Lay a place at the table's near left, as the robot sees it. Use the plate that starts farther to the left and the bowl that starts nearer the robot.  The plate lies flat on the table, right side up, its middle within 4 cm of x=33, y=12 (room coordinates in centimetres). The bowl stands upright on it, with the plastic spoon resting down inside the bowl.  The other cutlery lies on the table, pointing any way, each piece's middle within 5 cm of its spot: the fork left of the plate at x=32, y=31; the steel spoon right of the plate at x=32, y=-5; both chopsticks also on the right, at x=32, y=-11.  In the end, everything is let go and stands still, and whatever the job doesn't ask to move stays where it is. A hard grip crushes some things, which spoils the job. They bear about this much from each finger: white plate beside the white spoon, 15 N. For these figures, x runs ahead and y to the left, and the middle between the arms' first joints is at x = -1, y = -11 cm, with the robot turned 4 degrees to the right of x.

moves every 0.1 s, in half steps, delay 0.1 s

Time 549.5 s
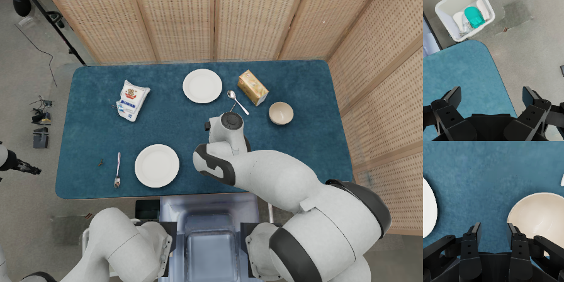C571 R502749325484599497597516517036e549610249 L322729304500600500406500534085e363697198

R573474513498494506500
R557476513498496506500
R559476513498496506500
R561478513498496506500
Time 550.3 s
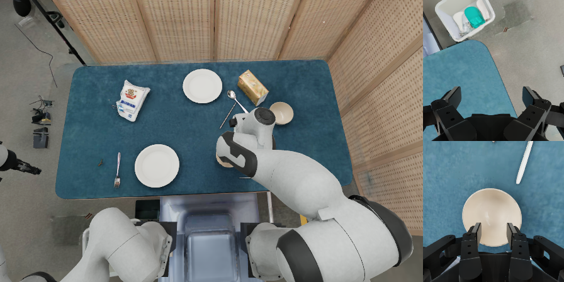C571 R525747328482598496596519519036e553609244 L322729304500600500406500534085e363697198

R545508512498494506500
R539510514498496508500
R527508515498496508500
R513514517498496506500
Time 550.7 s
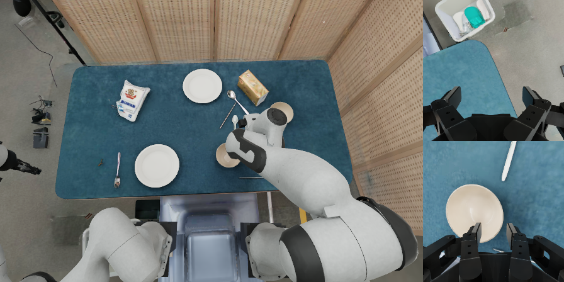C571 R533748328480598496596520520036e555609244 L322729304500600500406500534085e363697198

R503518518498496506500
R497520518498496506500
R495522522
R497522524
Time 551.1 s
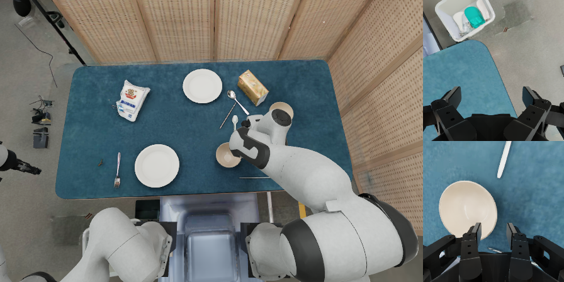C571 R536751327479598495595522521036e555609246 L322729304500600500406500534085e363697198

R497522524
R497520524
R495514526
R495508526
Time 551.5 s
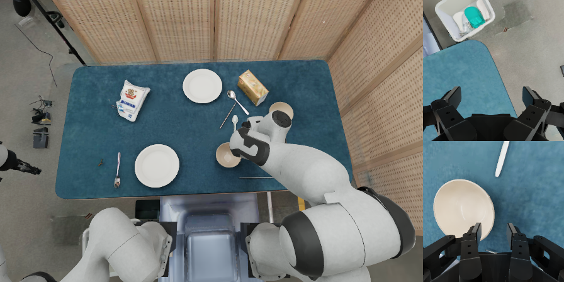C571 R536754327478597494595522522036e555610249 L322729304500600500406500534085e363697198

R493504526
R493500526
R493500526
R491500524
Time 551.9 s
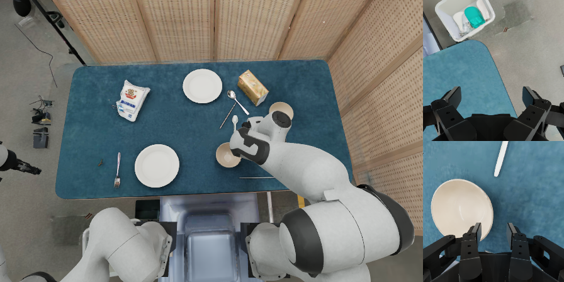C571 R537754327478597494595522522036e556610250 L322729304500600500406500534085e363697198

R491502520
R491502512
R494502504
R494500500
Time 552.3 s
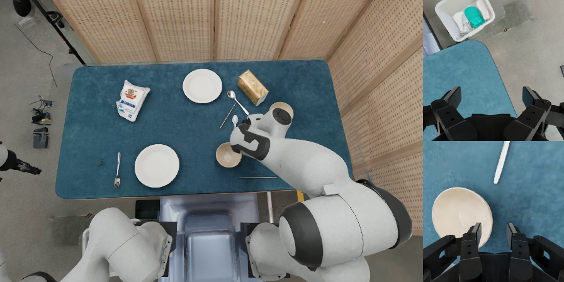C571 R536755331477597495595523522036e556610253 L322729304500600500406500534085e363697198

R496498496
R498496496
R500496496
R502496496
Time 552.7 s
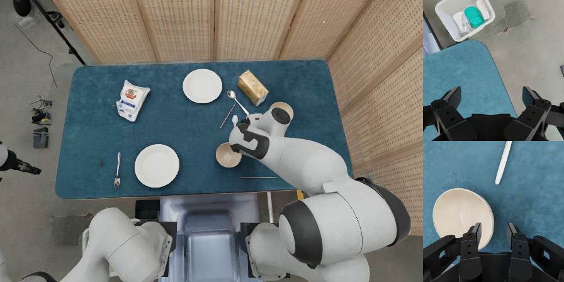C571 R535755331477597494595524522036e556610254 L322729304500600500406500534085e363697198

R502496496
R500496496
R500496496
R500496496
R500496496
R500496496
R500496496
R500498496
hold
R502500496
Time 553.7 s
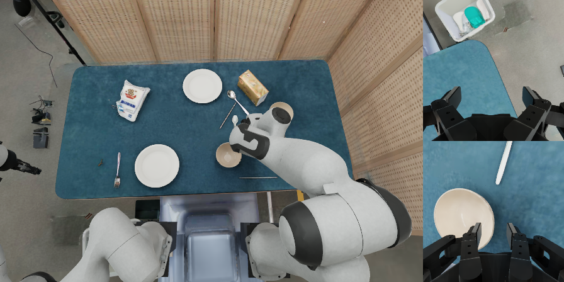C571 R535754331477597494595524522036e556610253 L322729304500600500406500534085e363697198

R502502496
hold
hold
hold
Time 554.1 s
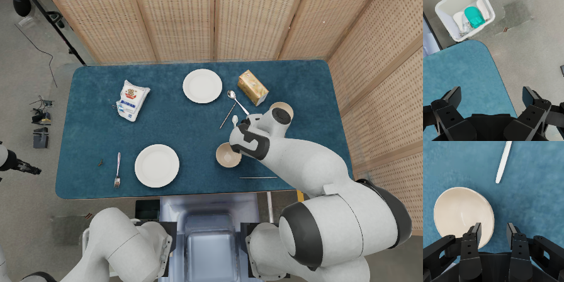C571 R536755330477597494595524522036e556610253 L322729304500600500406500534085e363697198

hold
R496514502
R494524502
R492534504
R492532506
R492536508
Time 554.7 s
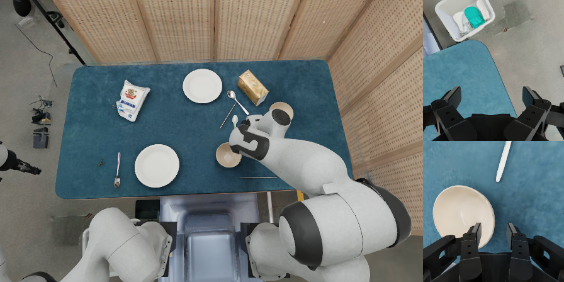C571 R535756329477597494595524521036e556610253 L322729304500600500406500534085e363697198

R492536508
R492536508
R490536510
R490534510
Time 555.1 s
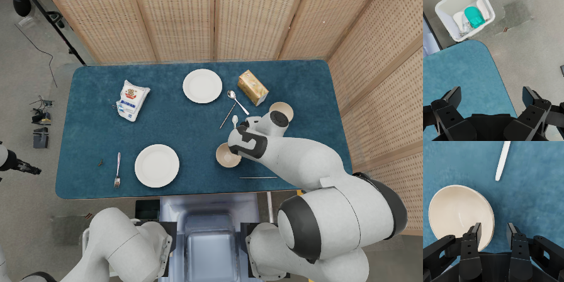C571 R535759329477597494595524521036e556611256 L322729304500600500406500534085e363697198

R490534510
R490528510
R491522512
R491518512
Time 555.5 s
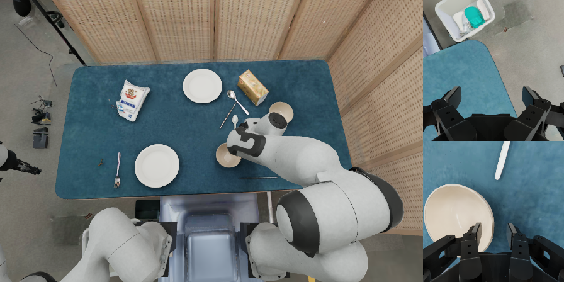C571 R534761328477597494595524521036e555612259 L322729304500600500406500534085e363697198

R493514514
R493514514502498502464
R493514514502498502464
R493512512502498502468
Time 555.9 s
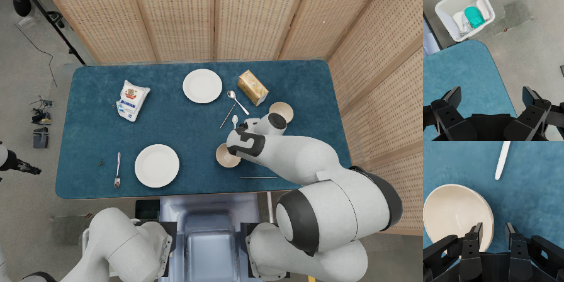C571 R534762329477597494595524521028e555612260 L322729304500600500406500534085e363697198

R495510512502498500477
R498506510500498500486
R500502506500500500495
hold
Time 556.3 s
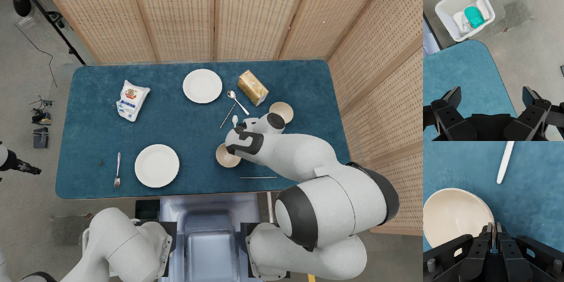C571 R533763330477597495595524522004e555613261 L322729304500600500406500534085e363697198

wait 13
R502480500
R502456500
R474430495
R447404487
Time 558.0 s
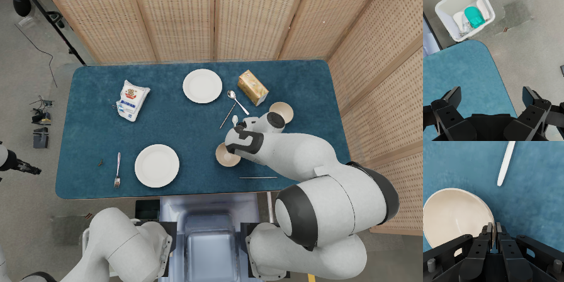C571 R533762331476597495594524522004e555613261 L322729304500600500406500534085e363697198

R423412480
R409428474
R405452468
R406470466
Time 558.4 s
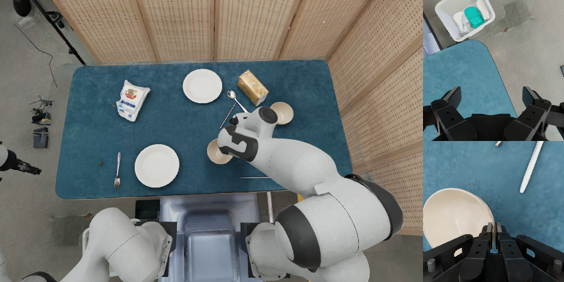C571 R521753331475597495594525523004e553611253 L322729304500600500406500534085e363697198

R409480470
R411484476
R439486485
R436490489
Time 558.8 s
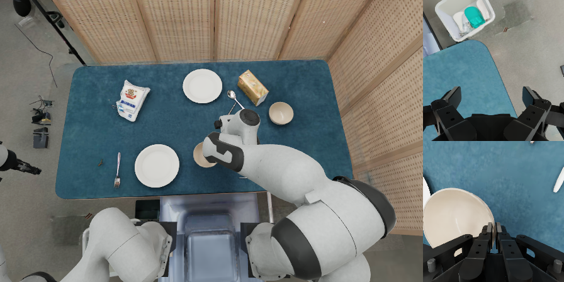C571 R507751327476597494594525523004e551610252 L322729304500600500406500534085e363697198

R430494491
R418496488
R436498491
R432498491
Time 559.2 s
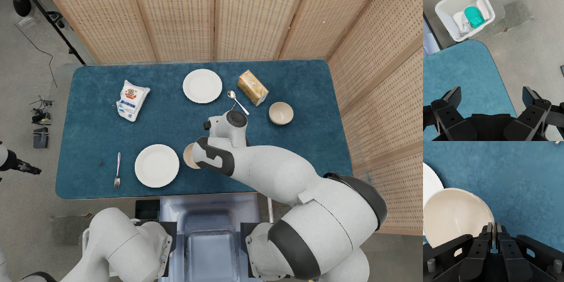C571 R496750325475597494594525523004e549611253 L322729304500600500406500534085e363697198

R428496491
R416496490
R436496493
R432496491
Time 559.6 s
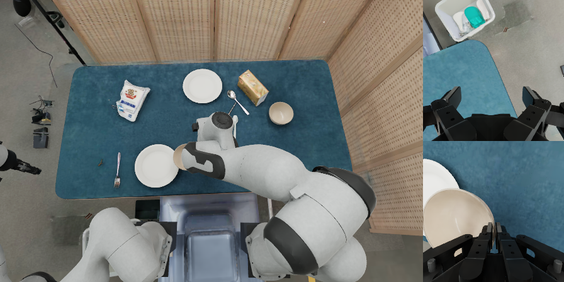C571 R485750324476597494594525523004e546612256 L322729304500600500406500534085e363697198

R428496493
R416496492
R436496493
R432500491
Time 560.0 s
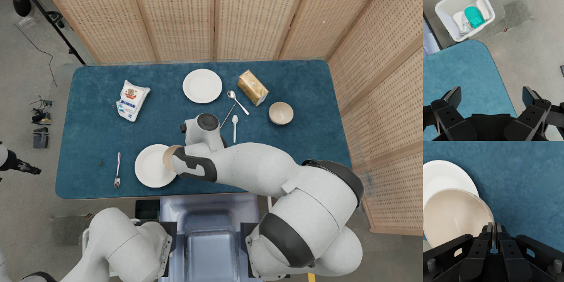C571 R474750322476597494594525523004e544614259 L322729304500600500406500534085e363697198

R428502493
R416502492
R434500493
R438512493
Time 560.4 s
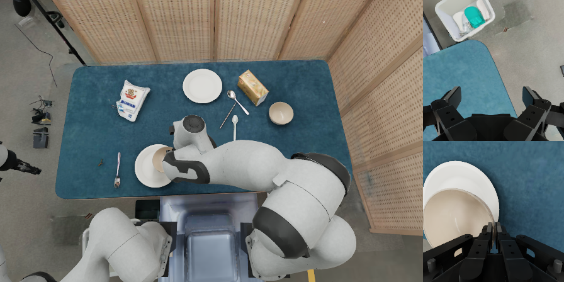C571 R463751321476597494594525523004e541616264 L322729304500600500406500534085e363697198

R446520497
R450526500
R454526500
R464520502
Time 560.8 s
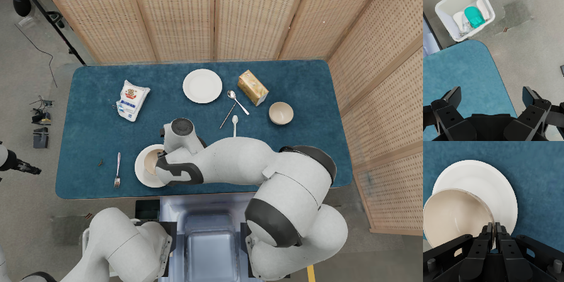C571 R454754319475597493594526523004e537619268 L322729304500600500406500534085e363697198

R478520505
R490518508
R498516508
R502514508
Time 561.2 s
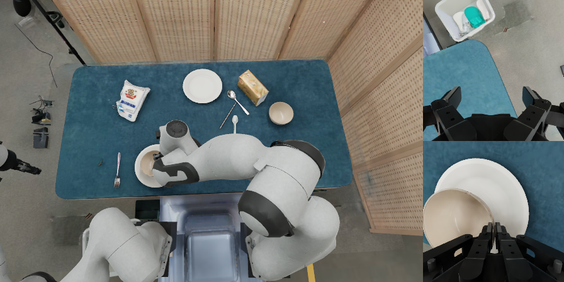C571 R450758319475597492594526522004e534622272 L322729304500600500406500534085e363697198

R502514506
R500512506
R500512504
R500506504
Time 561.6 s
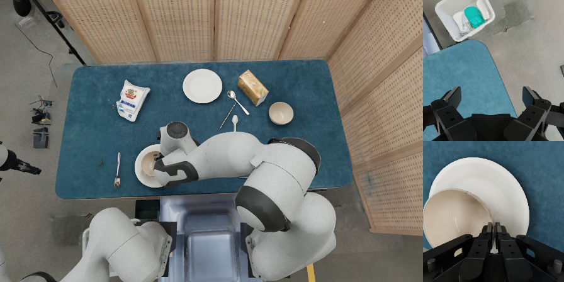C571 R450761319475597492594526522004e533623274 L322729304500600500406500534085e363697198

R502500504
R502494506
R504492506
R504492506
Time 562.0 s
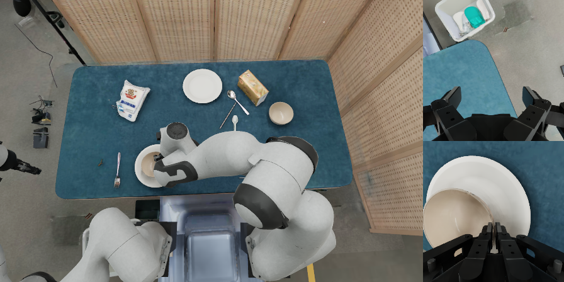C571 R449763319475597492594526522004e532624275 L322729304500600500406500534085e363697198

R504492504
R504492502
R504492500
R504492500
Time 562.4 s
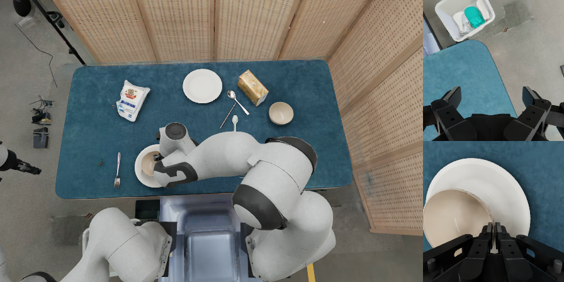C571 R449763319476597494594525522004e532624275 L322729304500600500406500534085e363697198

R506492500
R506492500
R506494498
R506498496
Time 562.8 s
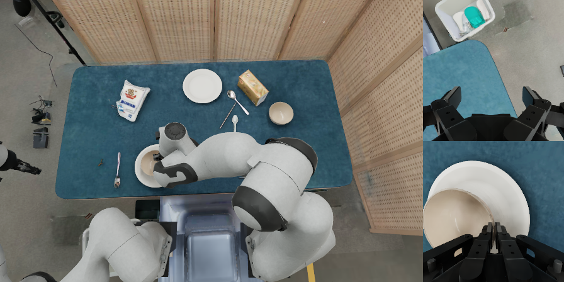C571 R449762320476597495595524522004e532624274 L322729304500600500406500534085e363697198

R506500494
R506502492
R506502494
R504500496
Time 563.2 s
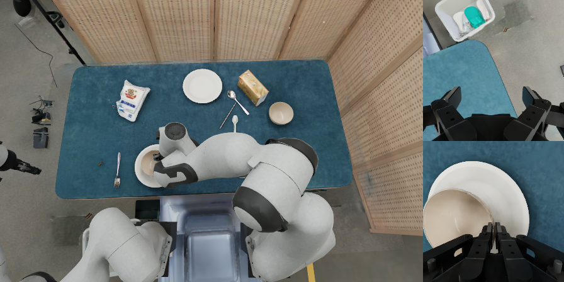C571 R449762320477597495595524522004e532624274 L322729304500600500406500534085e363697198

hold
hold
hold
hold
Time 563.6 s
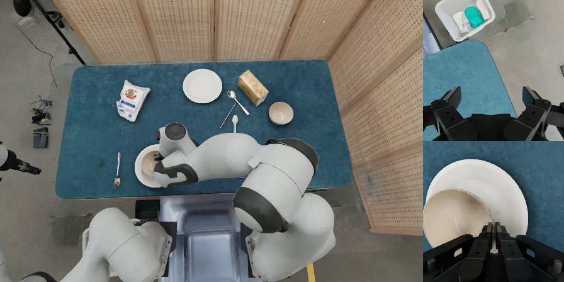C571 R450762319477597495595524522004e532623274 L322729304500600500406500534085e363697198

hold
hold
R500502500500500502526
R500502500500500502526
R500502500500500502523
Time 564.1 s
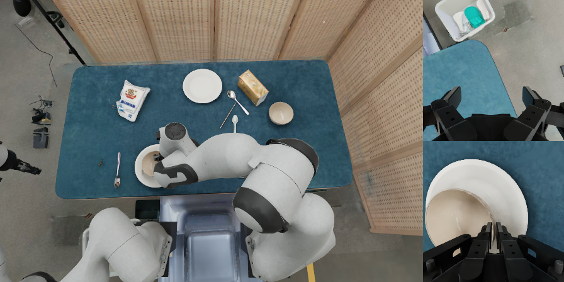C571 R450761319477597495595524522012e532623274 L322729304500600500406500534085e363697198

R500500500500500502514
R498500500500500502506
hold
hold
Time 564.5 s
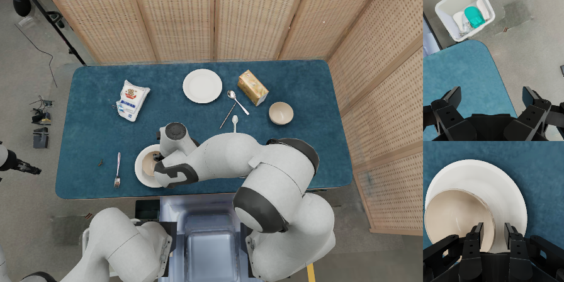C571 R450761320477597494595524522030e532623274 L322729304500600500406500534085e363697198

hold
hold
hold
hold
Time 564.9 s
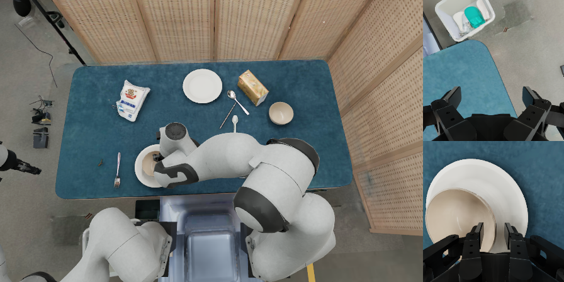C571 R450761319477597494595524522030e532623274 L322729304500600500406500534085e363697198

hold
R506478502
R512456503
R524432507500502496500
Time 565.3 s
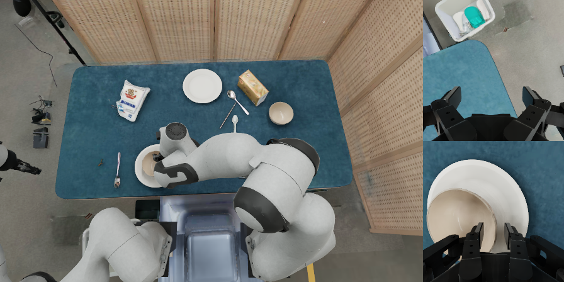C571 R450761320476597495594525522030e533623273 L322729304500600500406500534085e363697198

R536418508500504494500
R559436517498506490500
R579462524498506490500
R587488528498506490500
